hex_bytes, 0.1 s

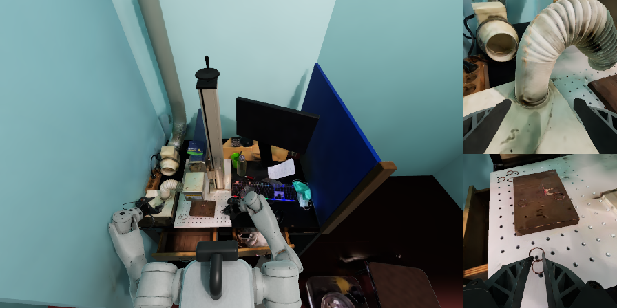R -76 1127 508, -70 71 11, 25 10 96, 17. L -462 1037 542, 31 58 75, 92 0 -38, 82. Camera 1163, -2 76 66, 100 2 0

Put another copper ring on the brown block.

7FB801803800800800D76800800800800800800000
